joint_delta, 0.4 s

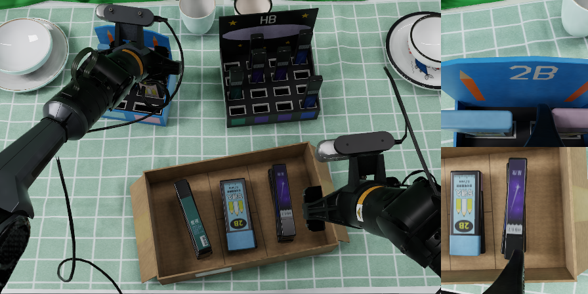R joints 39 65 -51 -7 59 32, 213 -161 172, 35 14 -93, 17 -98 -9, 81. L joints -22 107 -79 23 24 -31, 488 140 129, 67 -11 -74, -15 -99 0, 45. Camera 4 -2 851, 39 2 -92, 1 -100 -1

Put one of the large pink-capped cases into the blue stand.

R500500500500500500501 L500503507510492489455
